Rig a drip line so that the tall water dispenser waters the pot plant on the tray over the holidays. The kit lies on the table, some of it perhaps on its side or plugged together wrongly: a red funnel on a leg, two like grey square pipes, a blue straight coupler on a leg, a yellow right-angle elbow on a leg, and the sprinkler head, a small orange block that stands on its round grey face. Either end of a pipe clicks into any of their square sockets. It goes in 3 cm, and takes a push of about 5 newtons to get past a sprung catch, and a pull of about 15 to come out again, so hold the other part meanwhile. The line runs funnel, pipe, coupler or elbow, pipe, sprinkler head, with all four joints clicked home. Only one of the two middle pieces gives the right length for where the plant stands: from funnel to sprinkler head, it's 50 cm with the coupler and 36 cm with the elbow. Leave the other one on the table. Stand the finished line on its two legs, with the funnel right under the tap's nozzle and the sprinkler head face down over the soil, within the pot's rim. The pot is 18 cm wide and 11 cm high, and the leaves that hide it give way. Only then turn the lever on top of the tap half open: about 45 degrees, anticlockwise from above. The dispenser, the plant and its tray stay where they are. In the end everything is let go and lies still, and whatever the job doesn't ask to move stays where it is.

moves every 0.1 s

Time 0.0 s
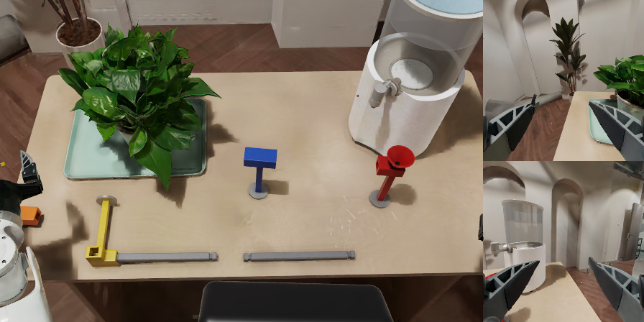C556 R620677355529496596596498471082e568685222 L382688383468516593595514530083e436694253

R486506500498495499463 L502500499496505502473
R471511499496491498464 L503501499492510504473
R477509499497493498477 L499499498495507504485
R476509499496491497494 L501500496494508504500
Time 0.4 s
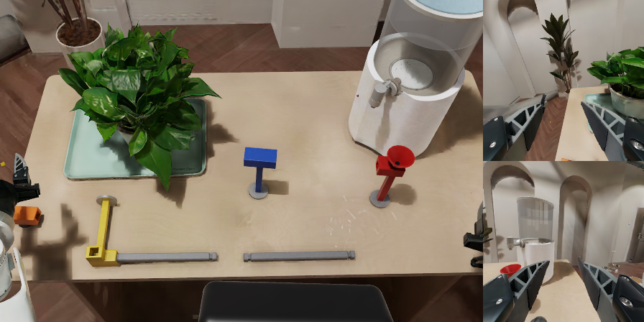C556 R612680355519499598598495481047e569683219 L384688383478522595596520518056e430691251

R469512499494486496500 L506503495491512505500
R478509499495490497500 L502500496494507504500
R478508499496491497500 L503502495495506503500
R468511499495488497500 L508504494493509504500
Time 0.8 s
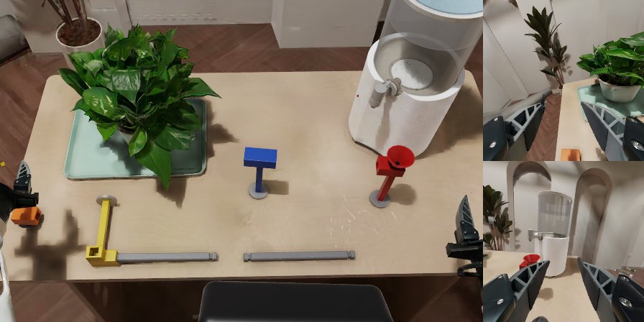C556 R601683355504505600599489497046e573679216 L386689381489531595597526503056e423687248

R471511499496489497500 L506501494493508505500
R471510498496489497500 L508502494494508504500
R467511498495488497500 L510503493493509504500
R466512498495489497500 L509503493493509504500
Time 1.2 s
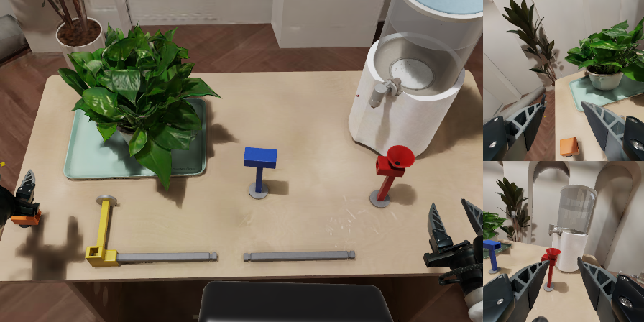C556 R588688355488512599598486513046e577677215 L390691378499539592594531488056e417682245

R465512498496489497500 L510503493494509504500
R464512498495489497500 L511505492494509504500
R463511498495488497500 L511506491493509505500
R477506499498493498500 L506503495496506503500
